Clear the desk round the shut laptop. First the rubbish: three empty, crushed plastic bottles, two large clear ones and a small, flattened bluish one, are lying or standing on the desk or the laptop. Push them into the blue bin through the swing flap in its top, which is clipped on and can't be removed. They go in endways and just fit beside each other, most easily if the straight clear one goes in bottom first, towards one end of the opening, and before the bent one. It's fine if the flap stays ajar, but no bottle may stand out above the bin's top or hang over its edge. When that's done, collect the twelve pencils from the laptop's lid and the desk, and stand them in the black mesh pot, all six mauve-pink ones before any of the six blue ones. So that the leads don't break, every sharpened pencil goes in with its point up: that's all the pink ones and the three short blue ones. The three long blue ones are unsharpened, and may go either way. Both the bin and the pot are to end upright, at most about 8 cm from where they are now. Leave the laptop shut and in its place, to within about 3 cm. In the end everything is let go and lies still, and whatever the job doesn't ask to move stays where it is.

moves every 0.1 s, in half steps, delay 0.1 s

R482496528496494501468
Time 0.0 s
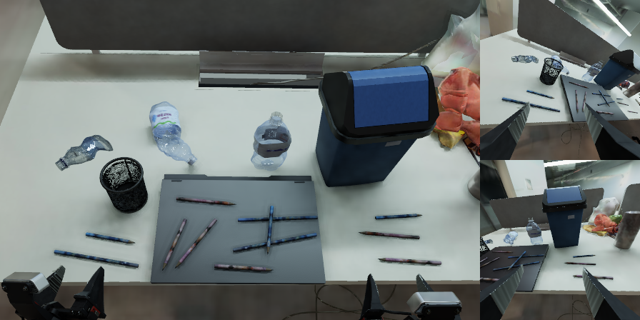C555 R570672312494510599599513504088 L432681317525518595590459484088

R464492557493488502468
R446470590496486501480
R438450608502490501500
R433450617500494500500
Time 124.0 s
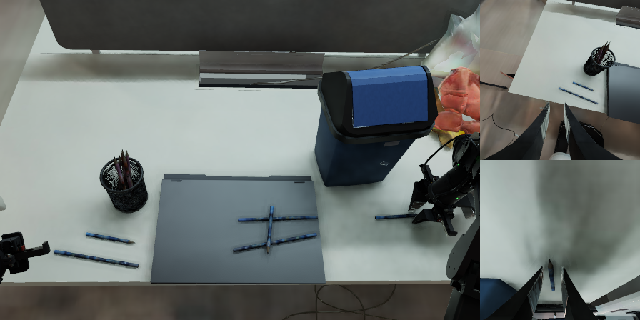C555 R604711361474597497506498400026 L406663321487573567598498521024

R500502500500500500473
R500502500500500500486
R501500498500500500495
R495470496503498499495
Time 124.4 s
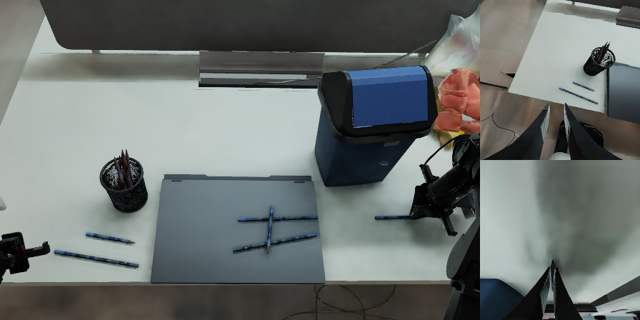C555 R604711361474597497506498400006 L406663321487573567598498521024

R491438495503494499495
R452424480525468487495
R413426464546444477495
R392432470563428471495
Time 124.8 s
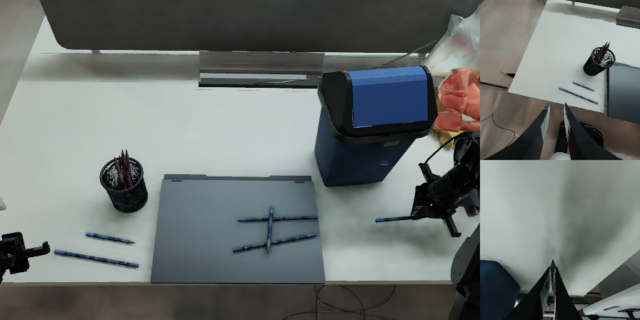C555 R599703355478598499516503401006 L406663321487573567598498521024

R394440483569424471495
R398446482565424469495
R394444483563424469495
R384444494560426474495
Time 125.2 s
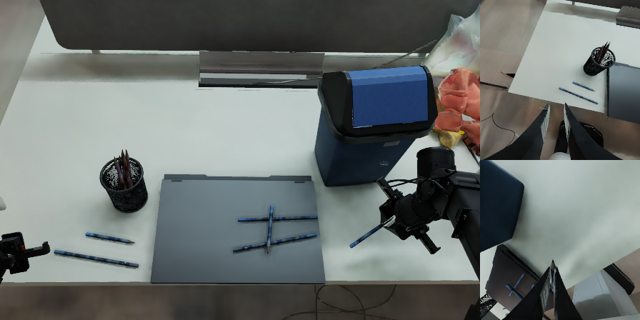C555 R577692347488595527561529427006 L406663321487573567598498521024

R379444503556430477495
R376450517548436482495
R373452525542442487495
R371456532537448489495
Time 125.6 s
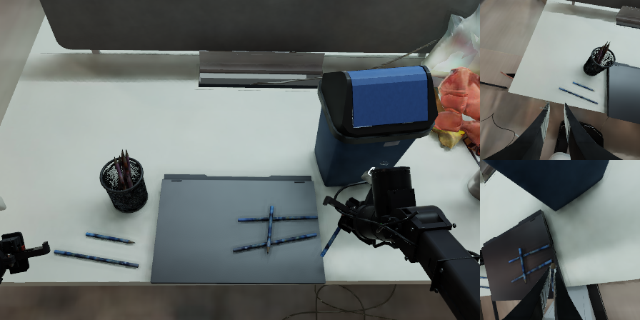C555 R553684346481586548589536471006 L406663321487573567598498521024

R371456532536452493495
R371456539534456494495
R370456541533458496495
R369456538532460498495
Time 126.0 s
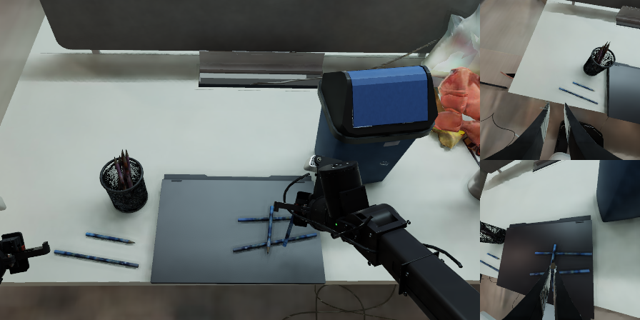C555 R529679350469577555594534506006 L406663321487573567598498521024

R370456536534462499495
R369454538534466499495
R367452537534468501495
R368452535533470503495
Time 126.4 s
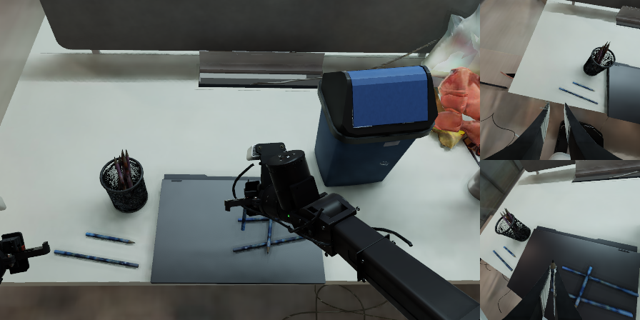C555 R504674356456569558590529533006 L406663321487573567598498521024

R368452534533472503495
R368452534535474503495
R368450534534474505495
R368450534534476505495
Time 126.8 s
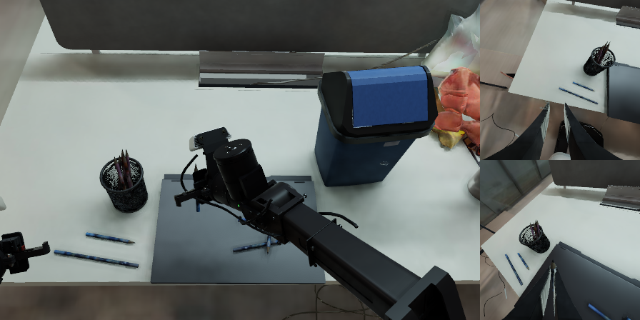C555 R479669361445558560582522554006 L406663321487573567598498521024

R371448532534480505495
R372450529532482506495
R375452527532482506495
R402460522526486505495
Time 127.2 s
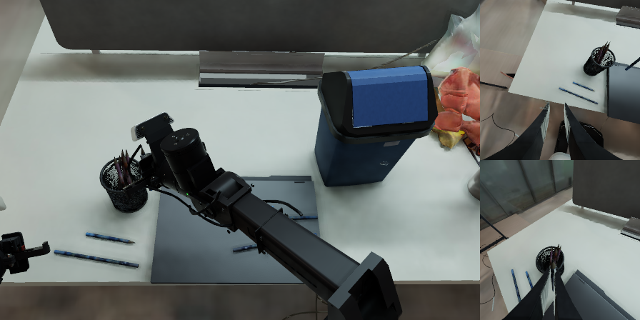C555 R454662367435546561573513567006 L406663321487573567598498521024

R429470516520490503495
R465478509512496502495
R490482505508500503495
R499484504
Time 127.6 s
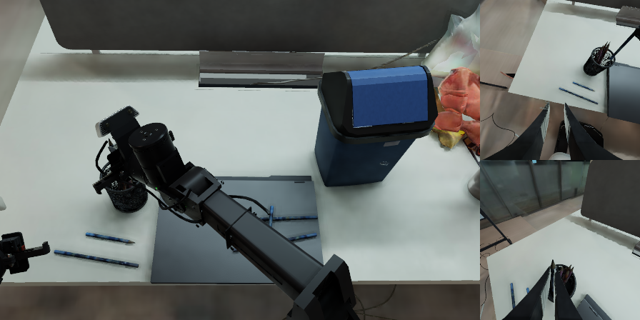C555 R442661370432541561569507572006 L406663321487573567598498521024

R499480504505500504495
R497480503505498504495
R497482503505498504495
R497488501
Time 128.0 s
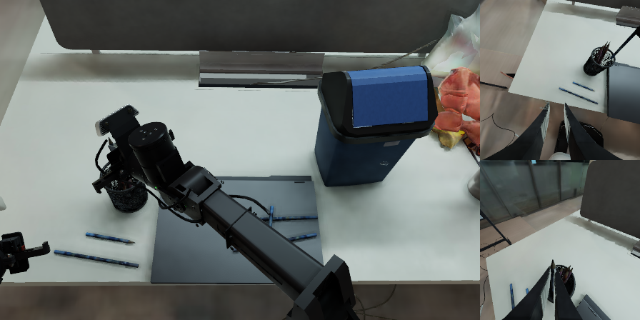C555 R442659370432540562569507572006 L406663321487573567598498521024

R499492502
R499494502
hold
hold
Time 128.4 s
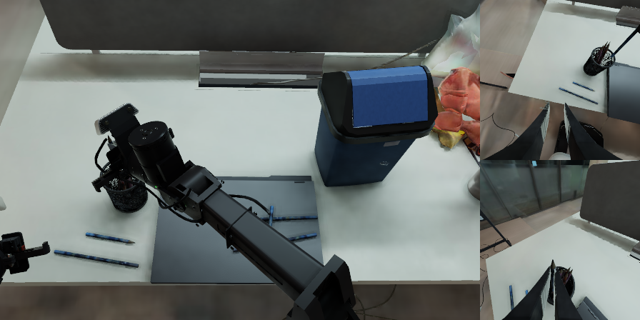C555 R442659370432538562569506572006 L406663321487573567598498521024

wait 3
R500532500
R499568502
R499592502
R497586501
R497570501
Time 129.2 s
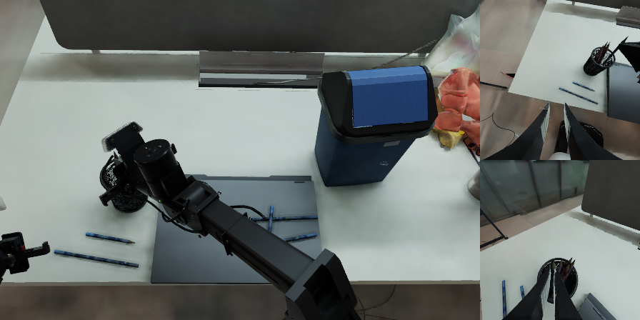C555 R442673370432540561569507572006 L406663321487573567598498521024

R497566501
R499540502
R499514502
hold
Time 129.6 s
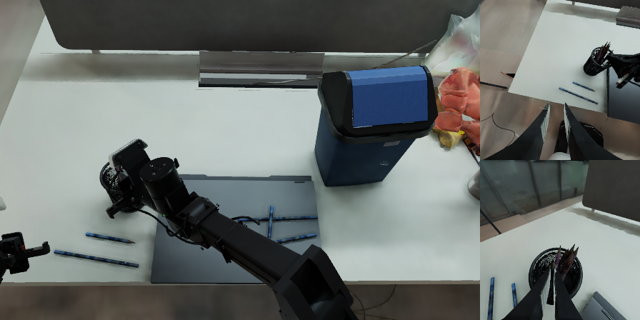C555 R442683370431539562569507572006 L406663321487573567598498521024

hold
hold
hold
R500502500500500500519
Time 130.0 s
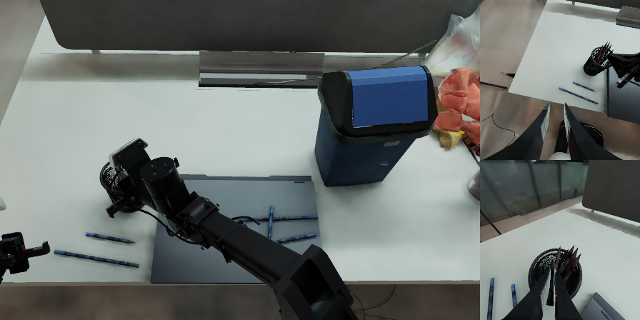C555 R442683370431538562569507572006 L406663321487573567598498521024

R500502500500500500519
R520484484500500500514
R541468465
R576452456499504497500
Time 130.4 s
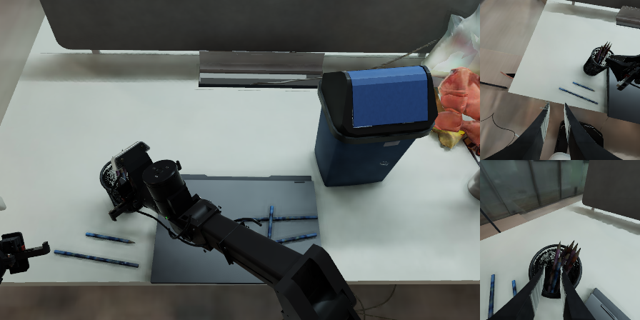C555 R444684368432540561569507572023 L406663321487573567598498521024

R601444456501506498500
R621462461497510495500 L520520511486486485500
R626480464494512492500 L539540522474472470500
R625486462492512491500 L565568533462448464500
